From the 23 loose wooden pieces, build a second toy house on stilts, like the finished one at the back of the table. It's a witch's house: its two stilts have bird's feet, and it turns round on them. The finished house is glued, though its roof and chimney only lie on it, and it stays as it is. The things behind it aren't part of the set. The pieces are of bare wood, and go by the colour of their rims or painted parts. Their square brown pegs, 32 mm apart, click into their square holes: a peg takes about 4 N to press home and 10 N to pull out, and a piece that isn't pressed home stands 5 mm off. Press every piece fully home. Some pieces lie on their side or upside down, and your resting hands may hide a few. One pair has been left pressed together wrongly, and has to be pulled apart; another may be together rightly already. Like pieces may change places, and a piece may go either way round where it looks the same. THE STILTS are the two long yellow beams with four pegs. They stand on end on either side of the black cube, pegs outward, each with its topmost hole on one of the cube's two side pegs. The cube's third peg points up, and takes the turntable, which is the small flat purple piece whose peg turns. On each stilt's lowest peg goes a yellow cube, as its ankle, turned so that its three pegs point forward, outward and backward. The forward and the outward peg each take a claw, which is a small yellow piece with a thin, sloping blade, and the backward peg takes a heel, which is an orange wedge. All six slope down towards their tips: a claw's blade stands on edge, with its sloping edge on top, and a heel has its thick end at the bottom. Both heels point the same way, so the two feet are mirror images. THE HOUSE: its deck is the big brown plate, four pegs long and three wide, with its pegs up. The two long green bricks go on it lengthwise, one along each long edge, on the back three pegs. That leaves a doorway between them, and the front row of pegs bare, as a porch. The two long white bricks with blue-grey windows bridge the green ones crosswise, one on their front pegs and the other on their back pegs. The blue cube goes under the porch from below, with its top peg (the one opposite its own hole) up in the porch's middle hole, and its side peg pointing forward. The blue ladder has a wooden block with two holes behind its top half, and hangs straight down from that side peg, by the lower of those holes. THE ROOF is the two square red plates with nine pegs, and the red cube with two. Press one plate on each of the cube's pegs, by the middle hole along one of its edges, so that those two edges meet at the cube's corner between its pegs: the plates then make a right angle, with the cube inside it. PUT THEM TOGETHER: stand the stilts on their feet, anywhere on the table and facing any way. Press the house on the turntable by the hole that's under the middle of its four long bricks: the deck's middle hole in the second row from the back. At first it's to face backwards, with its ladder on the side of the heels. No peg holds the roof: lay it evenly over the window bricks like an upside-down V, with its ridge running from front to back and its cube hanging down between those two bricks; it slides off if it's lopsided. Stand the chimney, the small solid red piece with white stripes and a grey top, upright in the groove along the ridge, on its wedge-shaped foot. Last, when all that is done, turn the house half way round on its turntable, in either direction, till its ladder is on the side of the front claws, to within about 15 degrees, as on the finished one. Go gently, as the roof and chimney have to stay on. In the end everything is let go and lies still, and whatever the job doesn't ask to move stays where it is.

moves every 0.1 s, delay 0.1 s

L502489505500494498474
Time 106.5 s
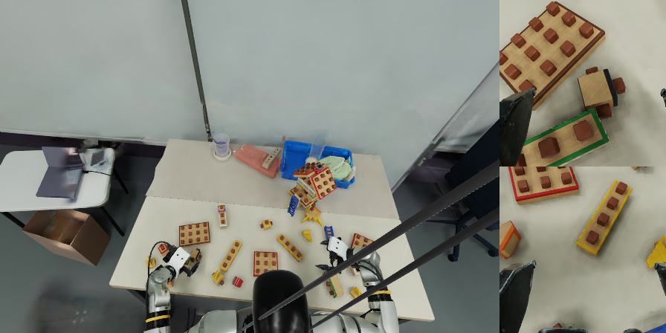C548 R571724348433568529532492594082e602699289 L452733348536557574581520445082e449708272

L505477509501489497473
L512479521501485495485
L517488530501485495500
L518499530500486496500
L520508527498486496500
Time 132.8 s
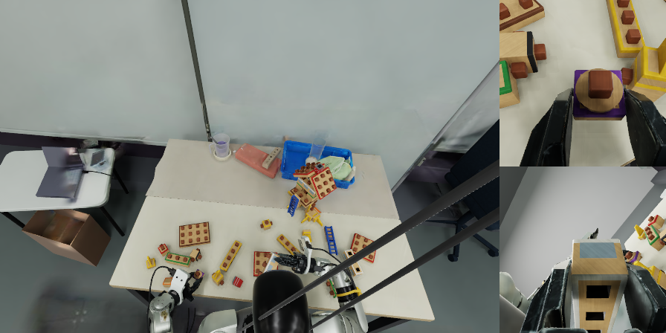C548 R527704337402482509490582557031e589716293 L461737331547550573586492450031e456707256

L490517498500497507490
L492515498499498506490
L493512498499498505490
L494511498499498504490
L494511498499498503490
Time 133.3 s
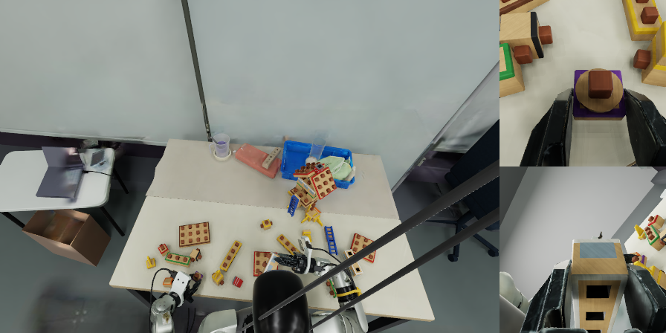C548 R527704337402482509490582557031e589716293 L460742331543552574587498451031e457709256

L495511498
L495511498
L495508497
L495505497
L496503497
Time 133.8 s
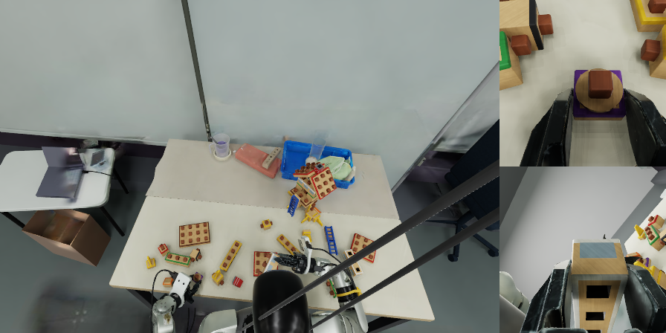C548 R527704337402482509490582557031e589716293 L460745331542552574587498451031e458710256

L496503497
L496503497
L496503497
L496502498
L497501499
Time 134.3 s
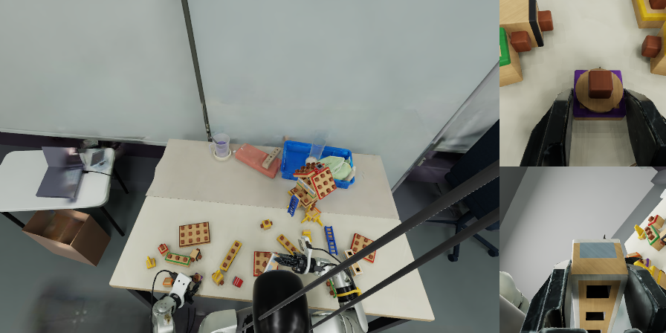C548 R527704337402482509490582557031e589716293 L459746330542553574587499451031e458710256

L498501499
hold
hold
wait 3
L500503500
L500505500501501500490
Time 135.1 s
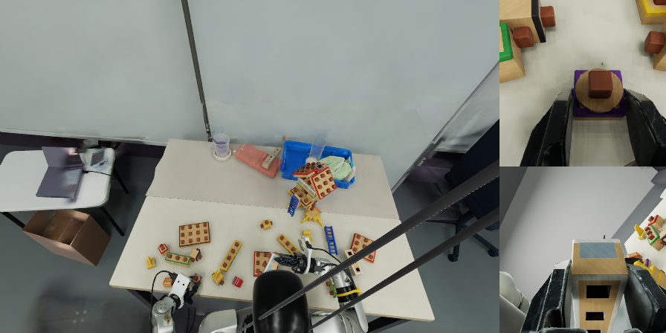C548 R527704337402482509490582557031e589716293 L459746330541554574588499452031e458710256

L500506500
L502507501
L503508500501501500490
L503506500
L503503500
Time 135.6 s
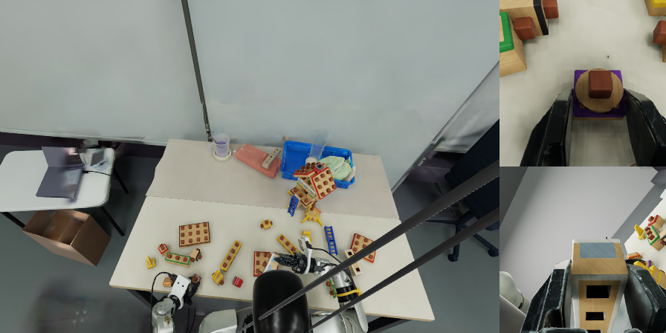C548 R527704337402482509490582557031e589716293 L458748330540553575588501452031e459711256

L503500501
L503500501
L503500501
L503500501
L502500500
hold
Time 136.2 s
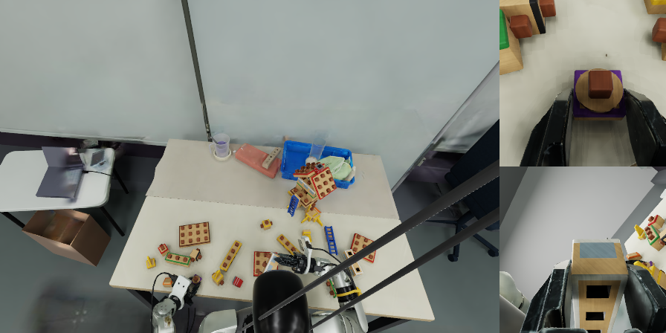C548 R527704337402482509490582557031e589716293 L458749330540553575588501452031e459711256

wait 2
R511504503500506495490 L501500500500501500520
R522507506501512490490 L501500500500501500520
R531508509502517487490 L497496494500501500516
R532506510503518488490 L493491488
R533504510504518488490 L489483485
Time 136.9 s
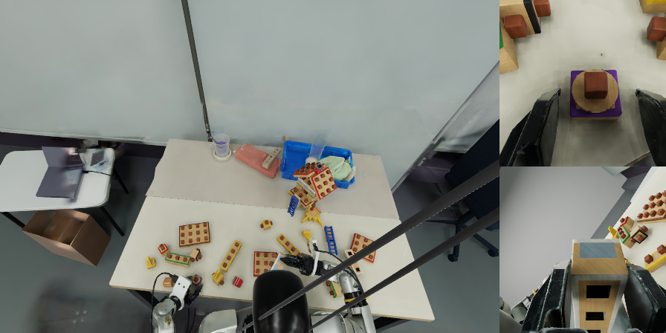C548 R535708339403494523508582556031e593713288 L458749329541554574587500451048e459710256

R533503508504518488490 L490475488
R534501506503519487490 L494474494
R535500504503520487490 L496475498
R535498502503519487490 L498479501
R535497502502519487490 L498483500
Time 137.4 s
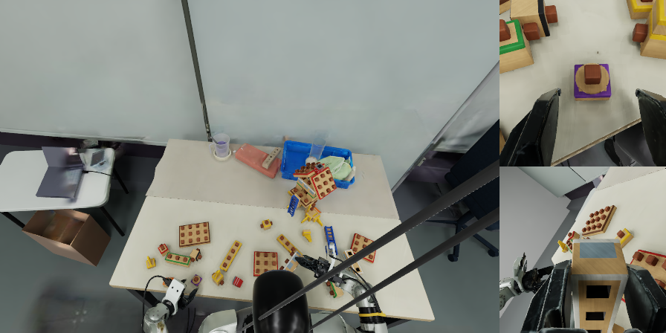C548 R549711341413512549539577551031e597708276 L456740324542553574587501450048e458705252

R536496501502520487490 L499490500
R536495499502520488490 L499494500
R536495498502520488490 L498497500
R535494498501520488490 L498498500
R535495497501521488490 L498499500
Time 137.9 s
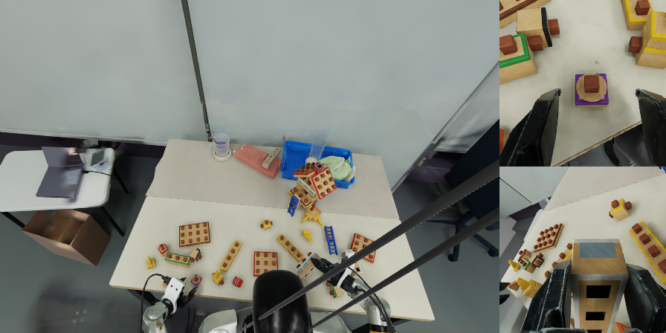C548 R564711340434527570566566536031e596704265 L456737325542553574587501450048e457704251

R535495496501521488490e492497480 L498499500
R536496496500521488490 L498499499
R537496495499521488490
R536498494498521488490
R536497494499521488490
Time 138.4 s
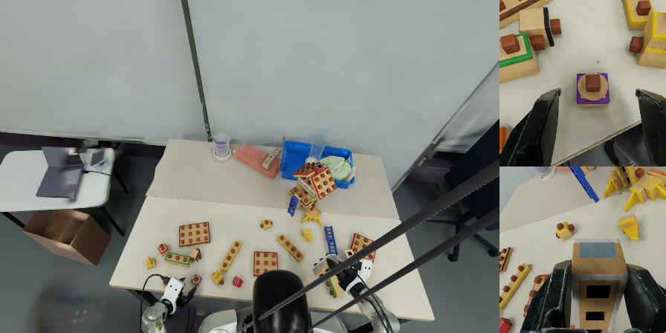C548 R579710339463536586584553514031e593702257 L455737325541553574587501451048e457703251

R536496495499521488490
R537498494499522489490
R537497494499522489490
R537498493498522489490
R538498492498522488490
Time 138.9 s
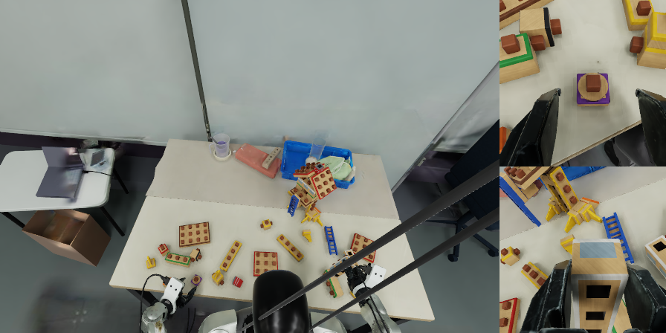C548 R593709337496540591591539487031e591701252 L455737325541553574587501451048e457703251

R538499491498523489490
R539499491497523489490e499496496
R538499491497523488490e501497499
R538501491497523489490
R537503491498523489490
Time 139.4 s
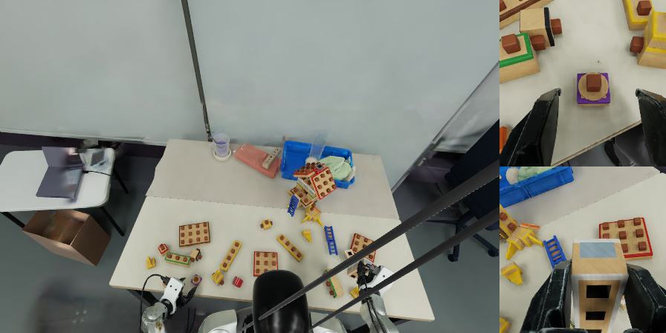C548 R607708335530541586587525458031e590701252 L455737325541553574587501451048e457703251

R536507490497523489490
R535511489497523488490
R529518489496523488490
R525523489496524489490
R517528491496523489490
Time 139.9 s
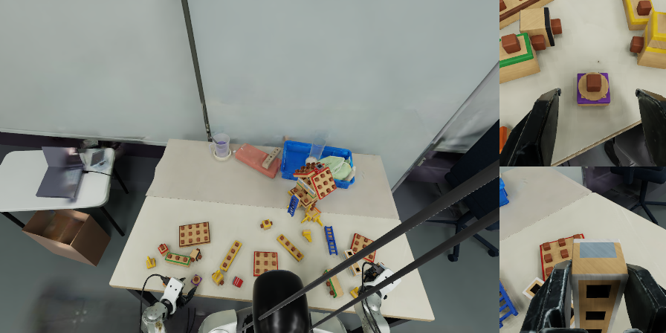C548 R620712333561536571572512432031e589708256 L455737325541553574587501451048e457703251

R511528492496521489490
R506520493496515490490
R504515494497511492490
R504513495498508493490
R503513496498507494490
